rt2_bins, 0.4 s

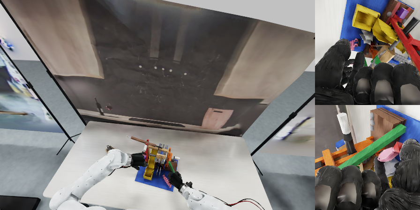R 371 -163 101, 52 -1 -85, -58 -73 -35, 39, tips -13 -113 187, -11 -167 184, -4 -125 121, 9 -127 111, 20 -126 101. L 354 83 244, -35 -19 -91, 69 -71 -12, 20, tips 5 125 184, -1 163 183, 1 125 124, 13 124 111, 23 124 101. Camera -57 -39 1274, 71 3 -71, 5 -100 1

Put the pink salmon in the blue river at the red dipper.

0 133 168 128 87 126 167 255 128 128 128 128 128 128 128 128 128 128 128 128 128 128 128 128 128 128 128 128 128 192 128 128 128 128 128 128 128 128 128 128 128 128 128 128 128
